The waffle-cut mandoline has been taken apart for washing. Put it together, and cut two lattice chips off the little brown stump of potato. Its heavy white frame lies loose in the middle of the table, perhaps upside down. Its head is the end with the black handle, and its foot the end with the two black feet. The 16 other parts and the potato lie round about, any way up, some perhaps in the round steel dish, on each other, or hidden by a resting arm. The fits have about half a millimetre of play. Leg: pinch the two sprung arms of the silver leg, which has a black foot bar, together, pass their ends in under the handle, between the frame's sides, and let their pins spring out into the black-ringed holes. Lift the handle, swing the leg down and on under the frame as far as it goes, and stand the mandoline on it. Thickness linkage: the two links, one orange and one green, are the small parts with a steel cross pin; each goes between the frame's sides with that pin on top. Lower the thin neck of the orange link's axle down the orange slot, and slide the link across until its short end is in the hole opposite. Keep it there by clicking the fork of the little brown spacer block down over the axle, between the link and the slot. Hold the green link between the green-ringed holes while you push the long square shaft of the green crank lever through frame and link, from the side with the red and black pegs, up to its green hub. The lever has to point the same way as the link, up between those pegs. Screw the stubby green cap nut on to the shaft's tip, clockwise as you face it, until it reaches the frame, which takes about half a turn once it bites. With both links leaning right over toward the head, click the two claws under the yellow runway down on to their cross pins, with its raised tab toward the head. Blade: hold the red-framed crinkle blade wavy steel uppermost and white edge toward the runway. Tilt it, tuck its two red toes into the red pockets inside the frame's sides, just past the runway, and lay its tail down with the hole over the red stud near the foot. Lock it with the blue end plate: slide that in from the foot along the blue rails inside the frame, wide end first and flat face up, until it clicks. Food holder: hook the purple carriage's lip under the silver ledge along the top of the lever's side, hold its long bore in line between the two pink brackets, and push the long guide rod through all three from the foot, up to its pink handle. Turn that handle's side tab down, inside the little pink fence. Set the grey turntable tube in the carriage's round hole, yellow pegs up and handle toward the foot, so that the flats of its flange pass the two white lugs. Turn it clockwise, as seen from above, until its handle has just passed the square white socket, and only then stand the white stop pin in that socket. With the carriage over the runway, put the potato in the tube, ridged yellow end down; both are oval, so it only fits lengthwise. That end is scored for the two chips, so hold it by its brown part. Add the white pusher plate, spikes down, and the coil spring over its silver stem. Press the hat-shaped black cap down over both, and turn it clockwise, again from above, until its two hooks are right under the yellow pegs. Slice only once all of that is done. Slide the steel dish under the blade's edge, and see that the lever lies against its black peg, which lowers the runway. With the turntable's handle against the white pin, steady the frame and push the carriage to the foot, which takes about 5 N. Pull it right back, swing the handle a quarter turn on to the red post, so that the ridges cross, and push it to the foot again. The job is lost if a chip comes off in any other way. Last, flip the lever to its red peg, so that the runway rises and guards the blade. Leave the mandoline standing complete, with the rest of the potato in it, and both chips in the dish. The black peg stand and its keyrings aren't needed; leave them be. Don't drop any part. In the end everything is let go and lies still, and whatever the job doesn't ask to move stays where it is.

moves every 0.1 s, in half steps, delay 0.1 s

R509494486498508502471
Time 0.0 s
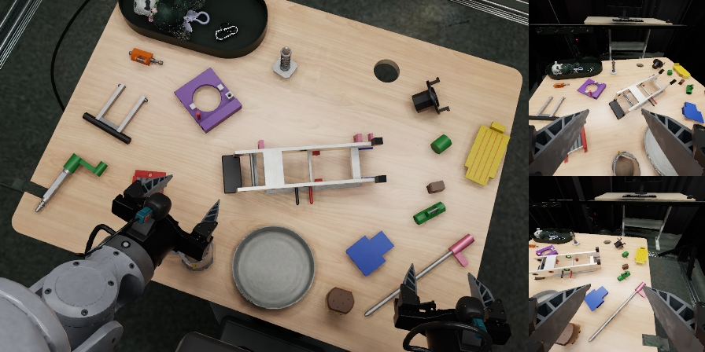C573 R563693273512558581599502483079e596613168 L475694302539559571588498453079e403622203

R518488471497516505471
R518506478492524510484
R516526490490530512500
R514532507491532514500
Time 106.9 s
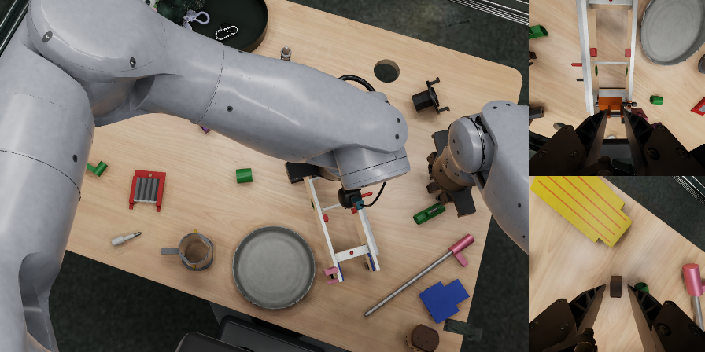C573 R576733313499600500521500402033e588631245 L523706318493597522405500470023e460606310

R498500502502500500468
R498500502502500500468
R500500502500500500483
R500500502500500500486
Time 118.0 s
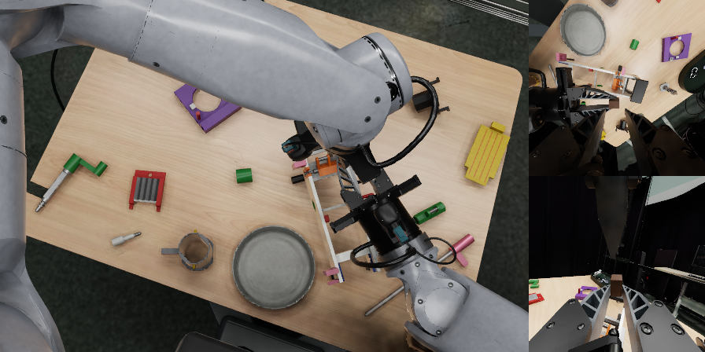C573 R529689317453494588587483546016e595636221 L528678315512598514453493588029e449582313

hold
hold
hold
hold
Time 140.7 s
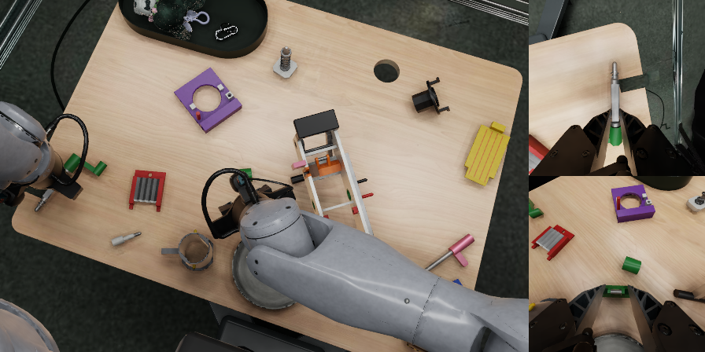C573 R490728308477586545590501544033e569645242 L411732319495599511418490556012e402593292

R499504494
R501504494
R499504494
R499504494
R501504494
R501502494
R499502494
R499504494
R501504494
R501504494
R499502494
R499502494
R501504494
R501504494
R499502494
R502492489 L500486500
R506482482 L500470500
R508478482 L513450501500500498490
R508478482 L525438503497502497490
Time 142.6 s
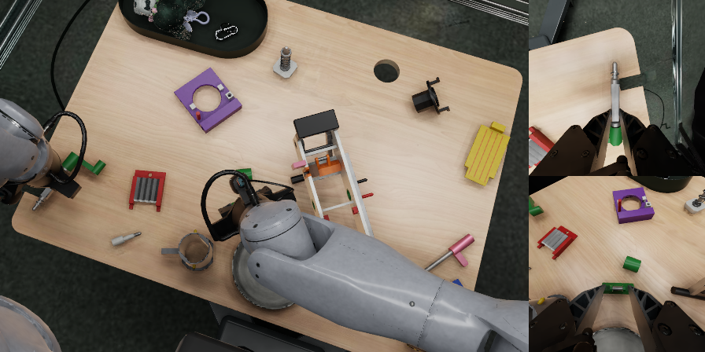C573 R491726306477586545590501544033e571645242 L411728318495599510418491557012e399590290

R506488488 L522458505
R510480490500496500489 L536470506498502492490
R517464486502494498489 L552468496492506490490
R522454489503494497494 L566462502491508488490
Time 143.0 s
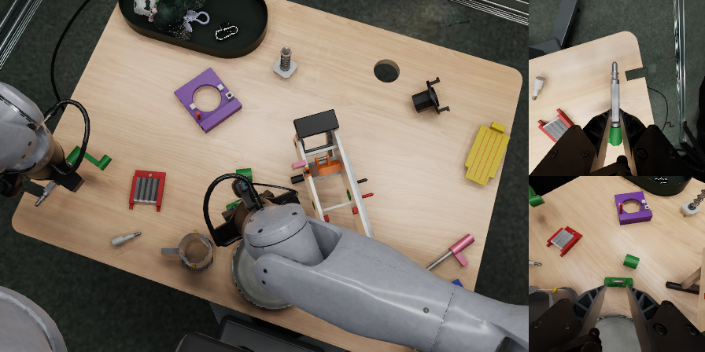C573 R492720304477586545589500546024e575644240 L419719318501600505420497559012e395585286

R515472495 L538476504496504493490
R520476498505490495500 L541482501496504493490e498500498
R526470496510482492500 L558480495492508490490
R528466498512478491500 L574476500491510486490
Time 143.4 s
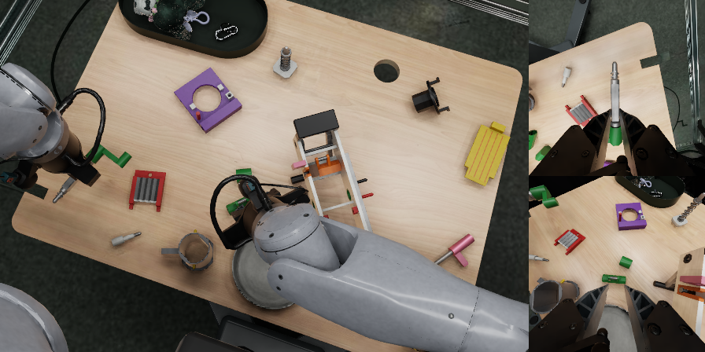C573 R495714303476585546586497552023e580641240 L428715318506600501422504562012e395584286

R521482495505488493500 L544484503494506493490
R522484499505488493500 L544486505494506493490
R522478497508482492500 L561484499490508490490
R531476499512480491500 L570480501489510488490
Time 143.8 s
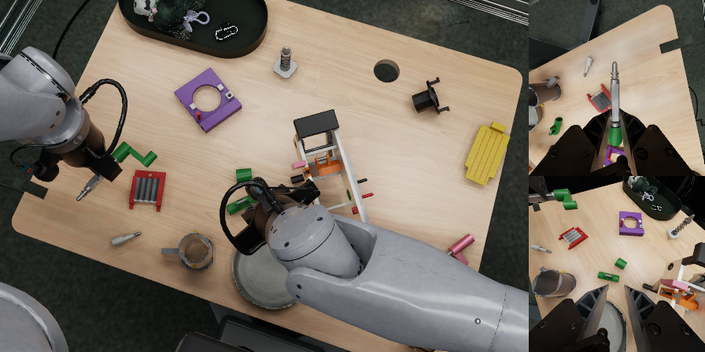C573 R499709303474584548579489561023e585636241 L439711317514599494425514565012e398583289

R522486497507488494500 L541488501494506493490e508502510
R522488497505488493500 L541490501494506493490e510506510
R522482497508480492500 L558488495492506490490
R529478500510478490500 L571484498491508488490
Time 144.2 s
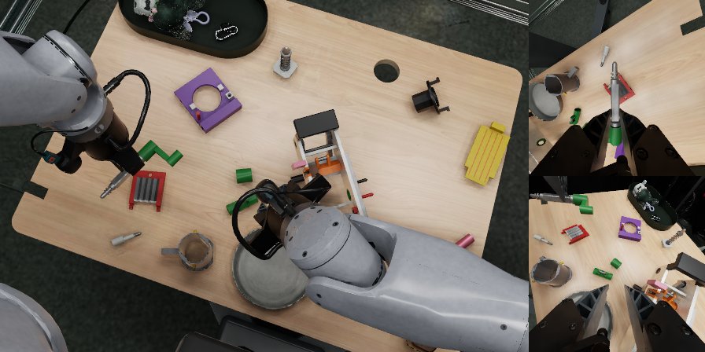C573 R503705303472582550570482569023e591631241 L451708317520597488430523568012e402583293

R523488501506488492500 L543490499494506493490
R523486501507488494500 L543490501494506493490
R524484497508482492500 L559488497490508490490
R531480501510482490500 L572486500489510488490
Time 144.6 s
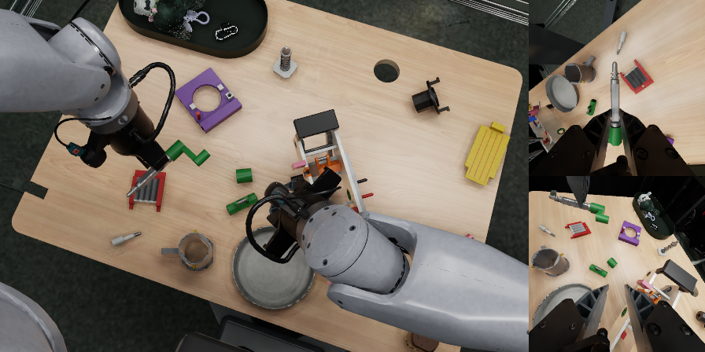C573 R507701304470580552560474575023e595625242 L462706316527594481435532569012e407583297

R520488500505488495500e516466509 L543492501494506493490
R520488500507488494500e518464506 L543492499494506493490
R525484501510482490500 L559488497490506490490
R529480502510480490500 L573484498489508488490
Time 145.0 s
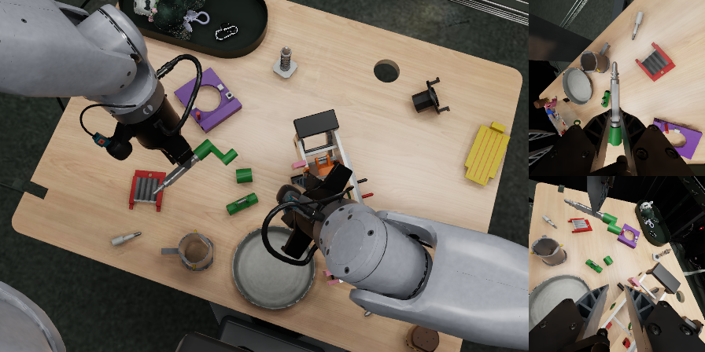C573 R511698304468578553550466580023e599618243 L473703316532591473441541570012e413583302

R521486501505488495500 L543492501494506493490e519512512
R523488501505488495500 L543492499494506493490e519514510
R524486499508482492500 L559488497492506490490
R531482501510482490500 L573486498491510488490
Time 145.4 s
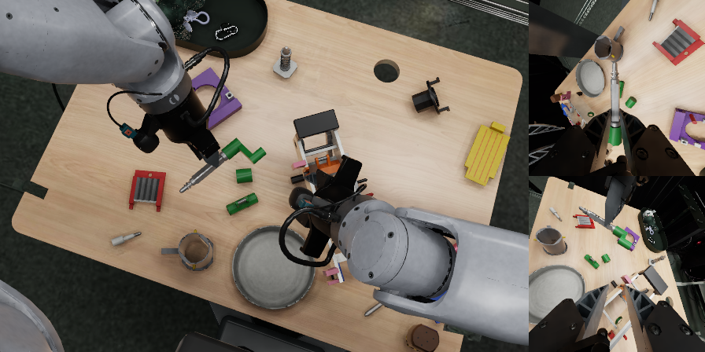C573 R515695305465577554539460583023e603611243 L485701316537587467447549570012e419585305

R520488500507490494500 L545492498494506493490
R521488501507488494500 L543492499494506493490
R522486499508482492500 L559488497492506490490
R530482504510482490500 L573484498492508490490
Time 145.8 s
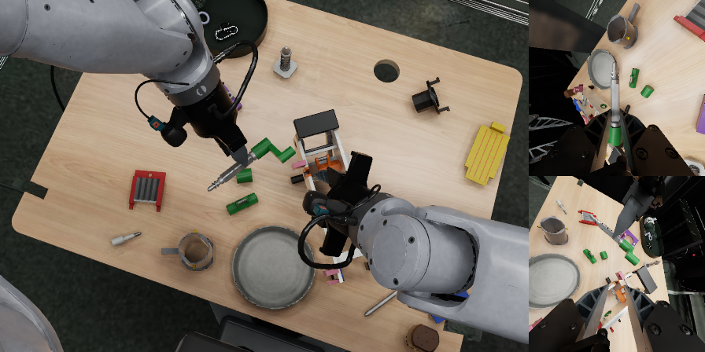C573 R520691305462575554525452584023e606605241 L498698315542581459456557569012e427587309

R520490500505488493500 L545490498494506493490
R520490500505488495500 L545490500494504493490
R523486501509482494500 L557486500492504494490
R530482504510482490500 L573480496492508492490
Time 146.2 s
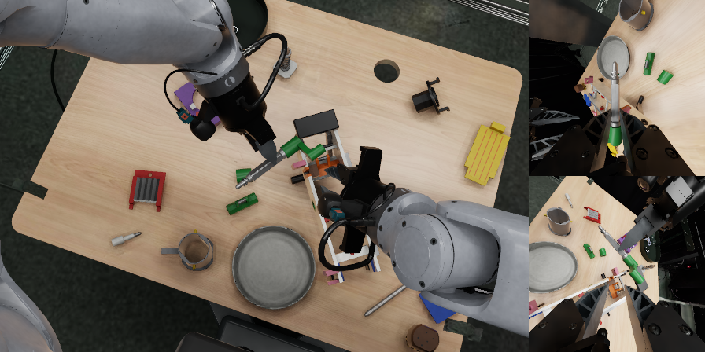C573 R523688305460574554514447584023e608600240 L507695315544577454461563567012e433589311

R521490501506490492500 L545490498497506495490
R519488502507488494500 L543490499499502496490
R524486499508480492500 L557482500497502497490
R530484504510482492500 L565478498
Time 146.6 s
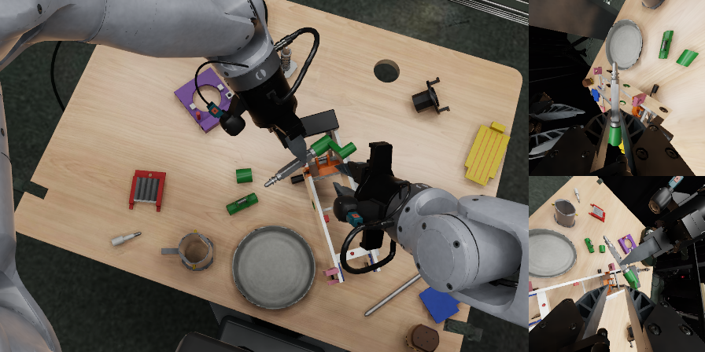C573 R527685306457573553501441581023e610595237 L518692314546574450465566566012e441591312

R534482507512478489500e512480473 L536488498
R538478506513472487500 L508498500
R542476513517474486500 L498502502
R542478513517472486500
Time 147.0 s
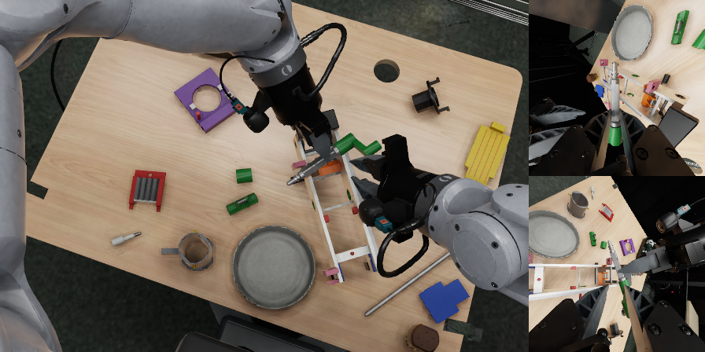C573 R532681307452571552481434573023e612590233 L525690314546573449467567566012e445591313

R537484510515472486500
R534486515514476489500
R523494509508484492500
R513504511505492495500
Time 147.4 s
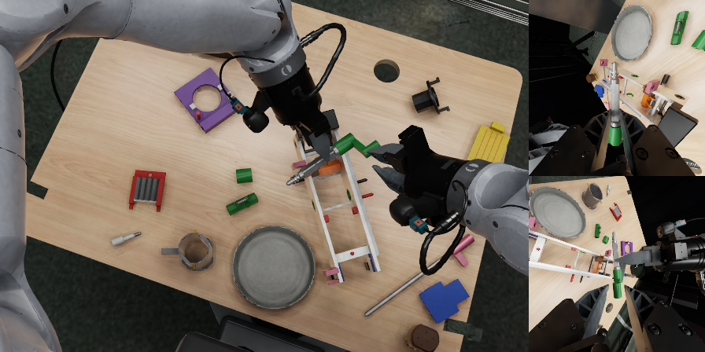C573 R539677310448570550461429559023e613586231 L525690314546573449467567566012e445591313

R502510510503494497500 Le511490502
R498510509503494497500 Le513490501
R495510505502494498500
R497510505502494498500
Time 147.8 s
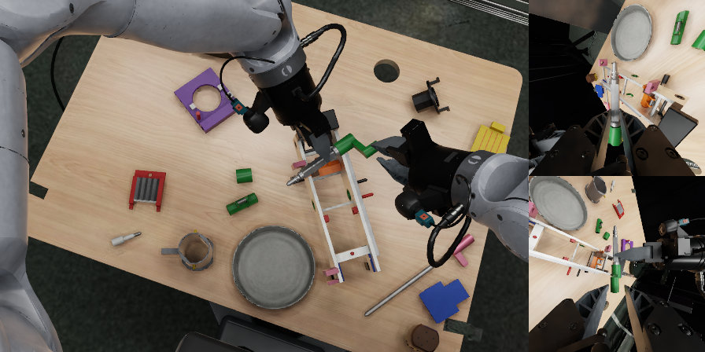C573 R539678312448570549457429555023e612586232 L525690314546573450466567566012e446590313

R497510505
R497510507502496498500
R495508505
R497504503
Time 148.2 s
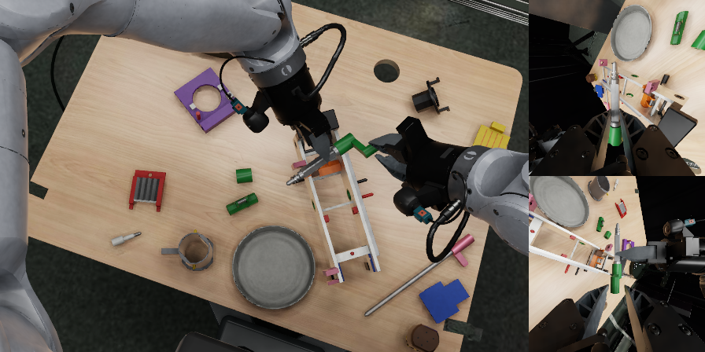C573 R538680314447570548454429553023e611586235 L525690314546573450467567566012e447590313

hold
hold
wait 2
R493512504502498502500
R487520507503498503500
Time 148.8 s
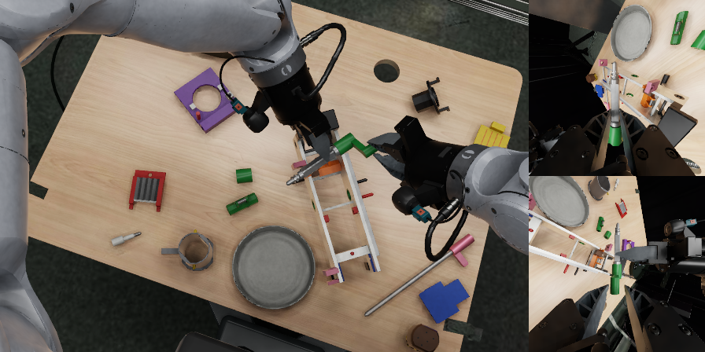C573 R538680314447569549454428552023e611587236 L525690314546573450467567566012e447590313

R490518502
R491514504
R492512508
R491510506
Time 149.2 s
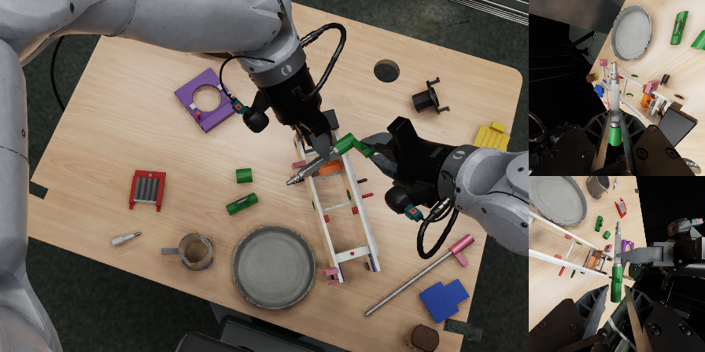C573 R536683315446568549454427551023e610589238 L525690314546573450467567566012e447590313

R493508506
R495506505
R495508505
R495508503
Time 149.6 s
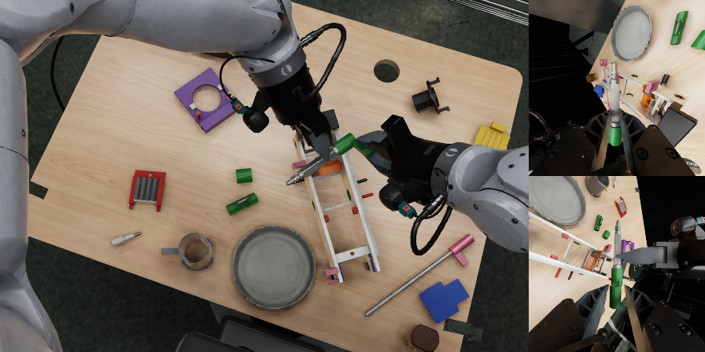C573 R535685317446568549454427551023e609590240 L525690314546573450467567566012e447590313

R495508503
R497506503
hold
R500500500502500500477
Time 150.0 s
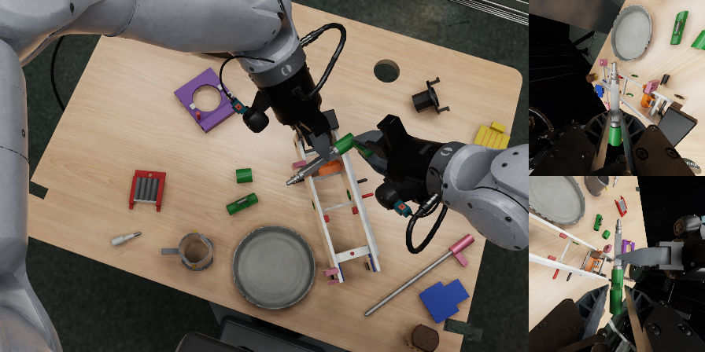C573 R534686317446569549454427551023e608591242 L525690314546573450467567566012e447590313

R500500500502500500477
R500500498500500500491
R500500498500500500491
R500500498500500500491
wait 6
L500500500500500500514
L500500500500500500510
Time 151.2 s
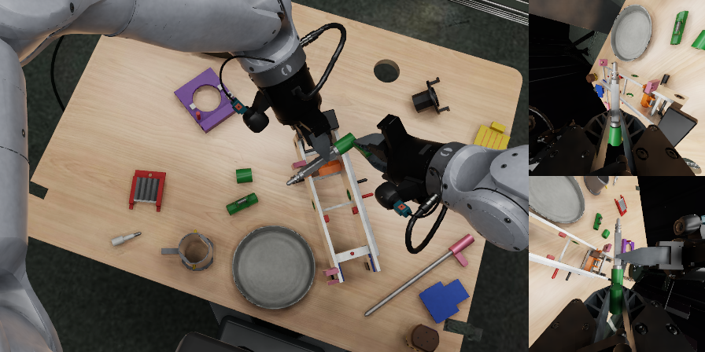C573 R534686317446568549454427551010e608591242 L525690314546573449467567566013e447590313

L500500500500500500506
hold
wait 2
L495492505
L489484513
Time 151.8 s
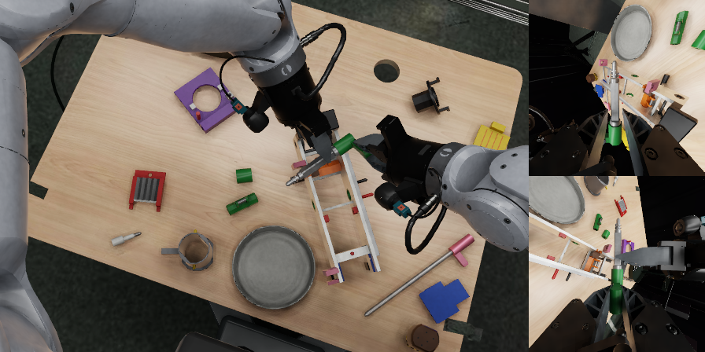C573 R534686317446568549454427551010e608591242 L525690314546573449467567566021e446589313

L476464528
L464448541
L476466532
L491490514
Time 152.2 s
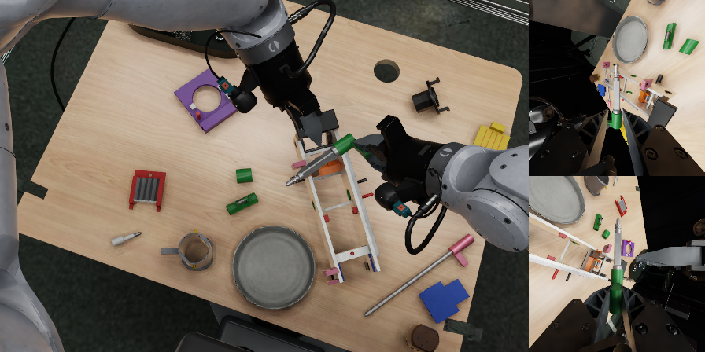C573 R534686317446568549454427551010e608591242 L520682319546573449467567566021e444585313

L496502501
hold
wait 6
R508476500496502499491 L485484507498492502518
R516452500494504499491 L471466517497486503518
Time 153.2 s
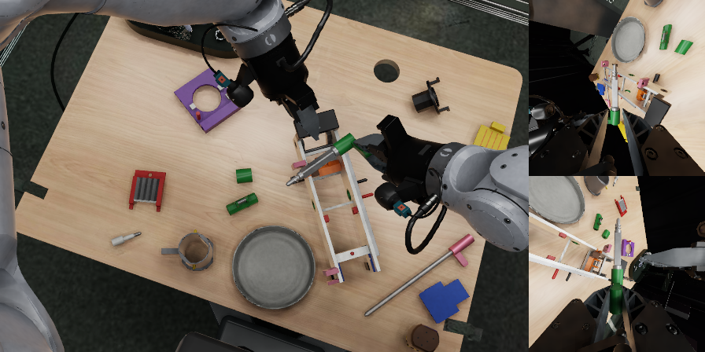C573 R534686317446569548454428552010e608590241 L519681320546573450466567566025e442584312

R534462505485510497491 L467478518497476507510
R550488503476516495491 L470500511496468511500
R557508506474516494491 L471512498493468514500e472480492
R559518505474516492491 L473516498493468516500e482478494
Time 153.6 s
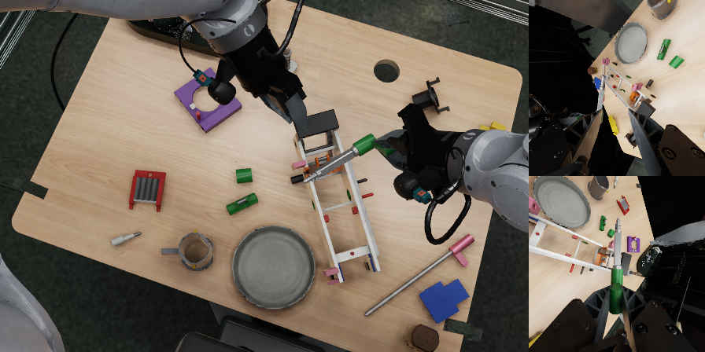C573 R542682316452577542457438566010e609586239 L513679323551574457450566555038e434581311

R557528506474516492491 L473520498494470518500
R554534504474516494491e493512514 L474522495491470516500
R555542500474516494491e492518518 L474524495492472518500
R553546498472516494491 L474526495492472518500
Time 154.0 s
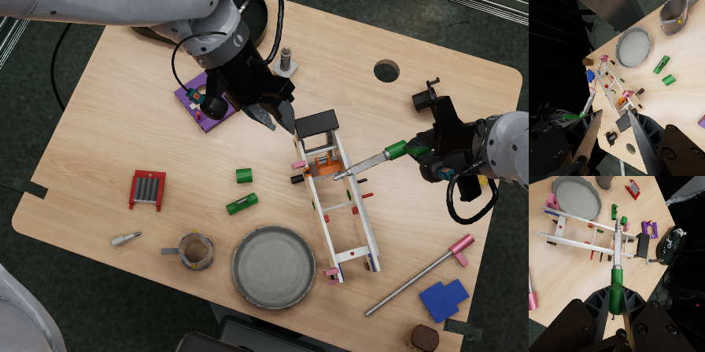C573 R554688316461587530463455581010e608586241 L508684322550579464430562537038e431578310

R531528499483508496491 L487514497494484512500
R525534501485506497491 L487514497494488512500
R534550495479510497491 L485518499491480514500
R534546496482510494491 L485518497492484512500
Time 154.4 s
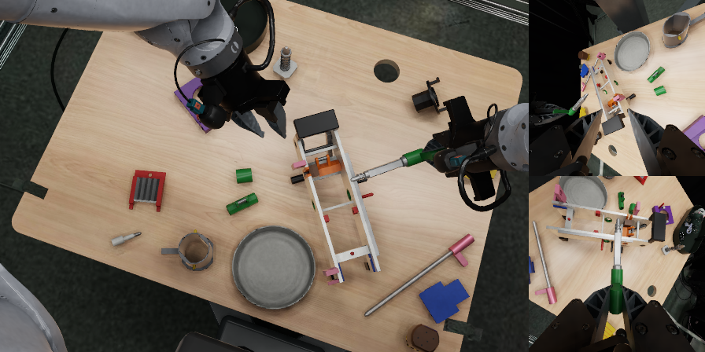C573 R562696316465592520469469590010e606589246 L504687322547582467420556522038e431577310

R520552498489506496491 L485520495493486514500e519492504
R512566499491504498491 L482524494489482517500e524494505
R509560494492502500491 L483520496493486514500
R499530494 L481524498489484515500
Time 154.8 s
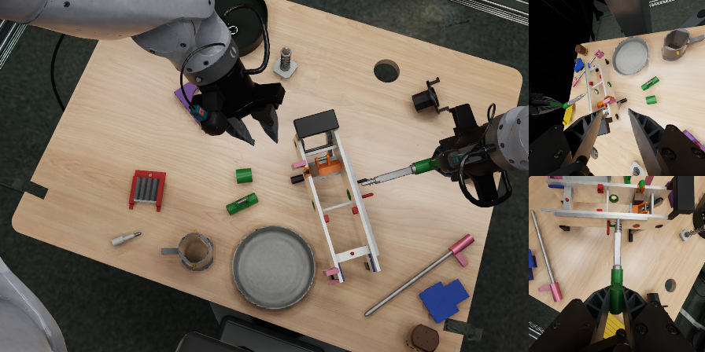C573 R568708315468594513472477593010e602594251 L500692321543584467412548507038e435577310

R498508498 L478530495484478520500
L474538492482478522500
L475538491481478523500
L473540490479480523500
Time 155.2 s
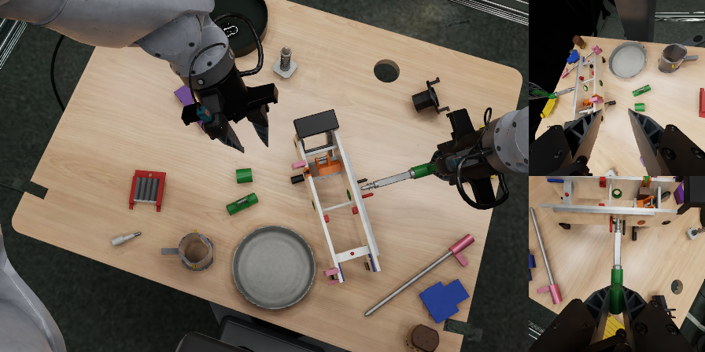C573 R568709315468594513472478593010e601596252 L497697320538585464407536488038e439579311

L475540489480482521500
L475542487478482519500
L474544485476482520500e517556502
L476552483473482518500e512570499
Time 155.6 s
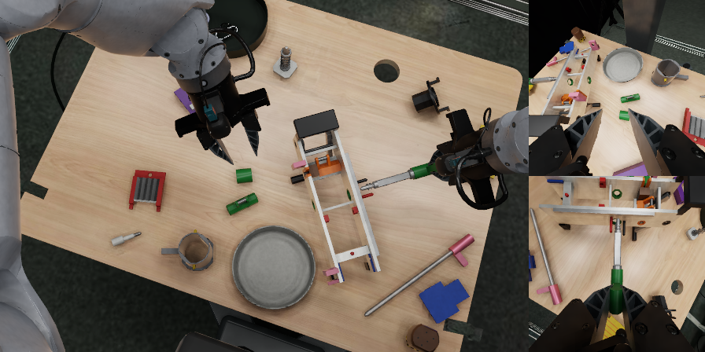C573 R568709315468594513472478594010e601596252 L490706318530583453407515468038e445587313

L485548481474482514500
L489536488486490509500
L499528486493496504500
L502526483495498503500
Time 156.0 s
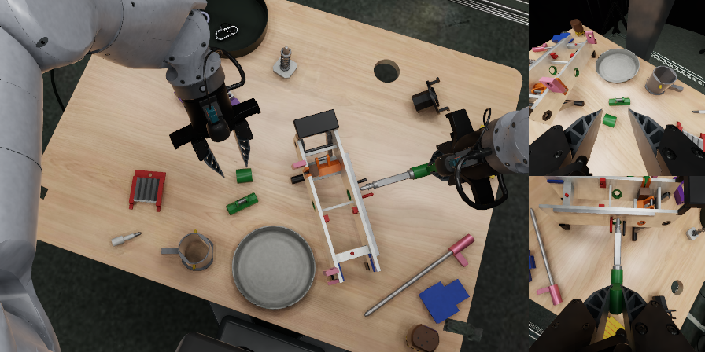C573 R568709315468594513472478594010e601596252 L488713316529579446409505458038e447597312

L502524481494498501500e490534494
L503520485496498501500e486532493
L504516489496496501500
L504512491
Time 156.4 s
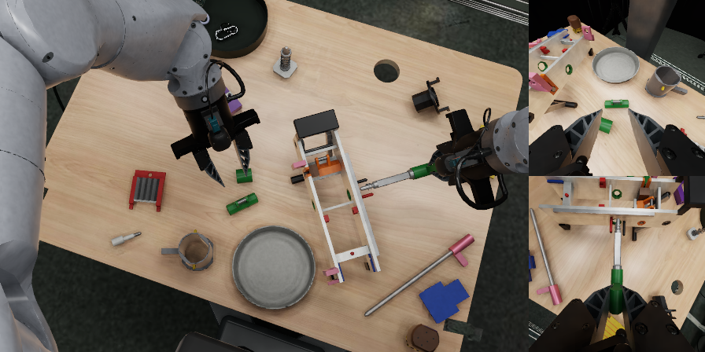C573 R568709315468594513472478594010e601596252 L488718313529578444410502456038e447602311

L505510493
L506508492498500500500
L506508492e492520494
L505510493496498501500e488522492
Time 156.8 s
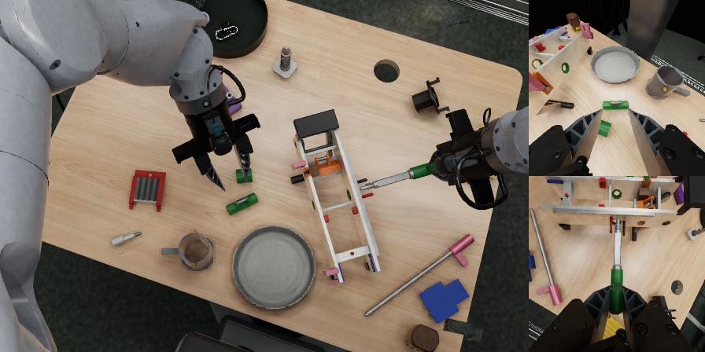C573 R567709315468594513472478594010e601596252 L488720312528578444410501457038e447605311

L505508493
L503504495
hold
hold
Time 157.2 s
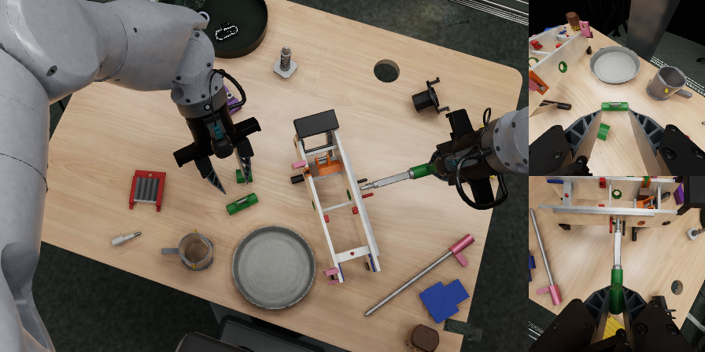C573 R567709315468594513472478594010e601596252 L488721311529577443411500455039e446607310

hold
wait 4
L503510493
L506520488500502498500
L506516490
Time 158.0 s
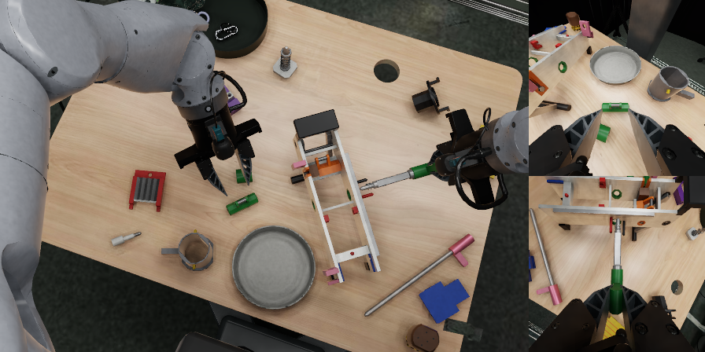C573 R567709315468594513472478594010e601596252 L489722310529577443411500455039e446608310

L506512490
L506510492
L506512490e494518493
L506510492e492518494
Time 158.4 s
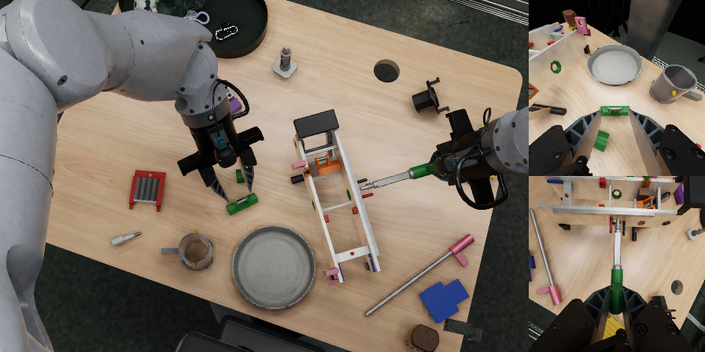C573 R567709315468594513472478594010e601596252 L490725308528577442410501456039e447610309

L505506495
L502506498
L502508498
L505508495
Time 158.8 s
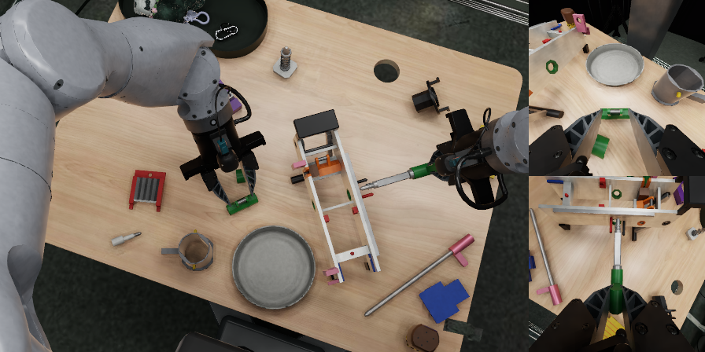C573 R567709315468594513472478594010e601596252 L490726307529576442410501456039e446612308

L503504497
hold
L502500502500500500461
L502500502500500500461
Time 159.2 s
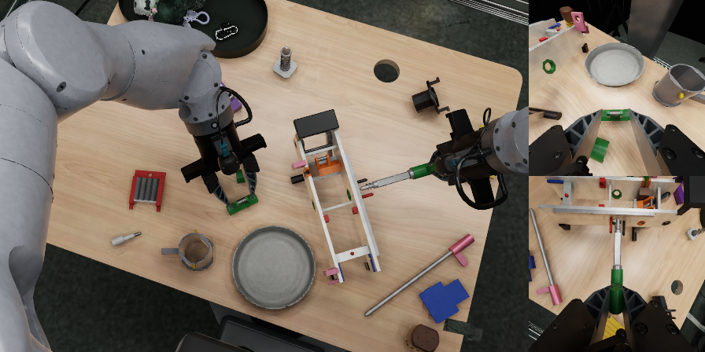C573 R567709315468594513472478594010e601596252 L490727306529576442410501456031e446613308

L502500500500500500476
L502500500500500500478
L502500500500500500478
L502500500500500500478
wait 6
R502508502 L500486500
R505518503502502498491 L500470500
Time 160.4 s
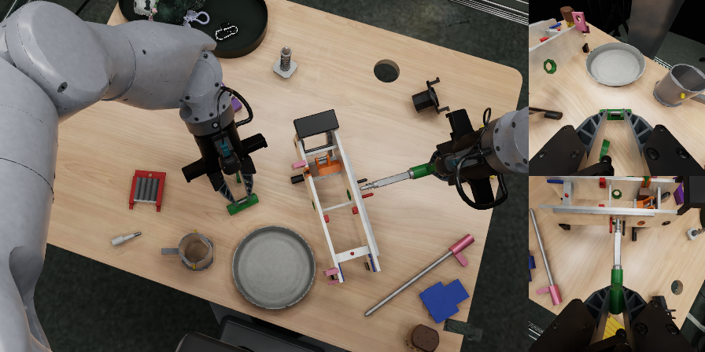C573 R568709315468594513472478594010e601596252 L491727306529576442410500456022e446612308

R502530498 L503450503
R497538495 L505440503
R496528493 L520438500506504499490
R499512494 L534440498510506498490e477454507
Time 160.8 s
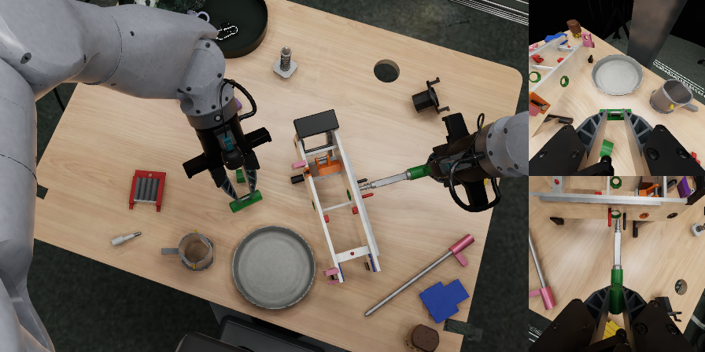C573 R567715316469594514473477594010e600599253 L493717305529577443410501456022e443604310

R502502498 L538446496507506496490e482466504
R503502497 L546452496507506494490
R503502497 L552456495512508497490
R503502497 L556460494512508497490
